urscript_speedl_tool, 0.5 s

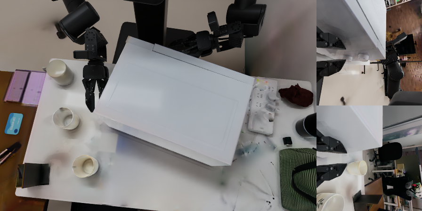R -224 757 205, 0 37 -93, -99 10 4, 27. L 48 740 428, -94 33 -8, -6 7 100, 27. Camera 915, 0 96 28, 100 0 0

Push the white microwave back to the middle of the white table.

speedl(in_tool([0.007, 0.006, -0.008, -0.01, 0.00, 0.01]), a=5) # right
rq_move(188) # right
speedl(in_tool([-0.034, 0.023, 0.021, -0.01, 0.00, 0.02]), a=5) # left
rq_move(188) # left
